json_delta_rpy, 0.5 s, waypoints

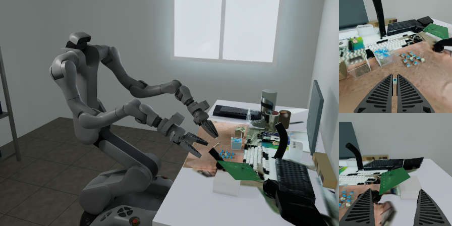R 517 -226 143, 90 0 -44, 0 -100 -1, 119. L 508 135 61, 72 -31 -63, -39 -92 0, 10. Base. Camera 816 -1522 809, -32 88 -34, 94 34 0

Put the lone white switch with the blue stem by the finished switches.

{"right": {"position": {"x": -0.1, "y": 0.0, "z": -0.2}}, "left": {"position": {"x": 17.0, "y": -66.2, "z": -4.8}, "rotation": {"roll": 0.0, "pitch": 0.4, "yaw": 0.6}, "grip": 0.00}, "base": {"forward": 0.0, "left": 0.2, "turn_left": 0.0}}
